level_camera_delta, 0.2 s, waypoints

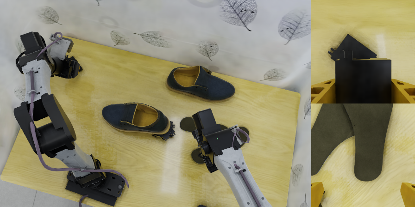R 175 954 132, 10 99 9, 41 4 -91, 84. L -322 965 435, 16 90 41, 96 -4 -28, 52. Camera 1051, 0 96 29, 100 0 0

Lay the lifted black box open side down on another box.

R501515494495502495499 L488517502498501503460
